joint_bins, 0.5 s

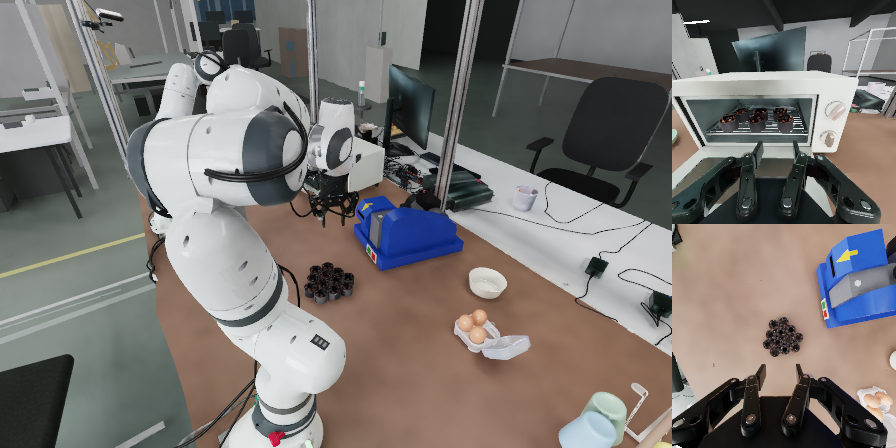R joints 22 -19 22 -137 12 124 -31, 313 -186 288, 3 9 -100, 94 -35 -1, 53. L joints 29 30 -41 -141 155 114 -155, 615 451 109, 94 17 -29, 18 -98 1, 52. Camera -126 -927 853, 43 71 -55, 86 -52 0

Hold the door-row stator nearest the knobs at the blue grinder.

128 128 128 128 128 128 128 154 133 139 125 140 132 131 136 152
